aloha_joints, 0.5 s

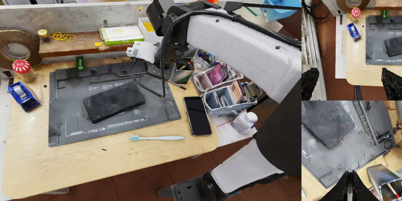R joints 12 98 82 -58 1 -49, 366 -162 142, 25 4 -97, 85 -49 20, 8. L joints 12 76 100 -84 5 11, 274 285 327, 50 2 -87, -1 -100 -2, 94. Camera 53 2 565, 45 -25 -86, -27 -95 13
[0.211, 1.327, 1.746, -1.466, 0.090, 0.191, 1.00, 0.212, 1.719, 1.431, -1.016, 0.009, -0.856, 0.09]

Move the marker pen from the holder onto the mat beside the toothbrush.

[0.211, 1.327, 1.746, -1.466, 0.090, 0.191, 1.00, 0.364, 1.805, 1.296, -1.036, 0.068, -0.908, 0.00]
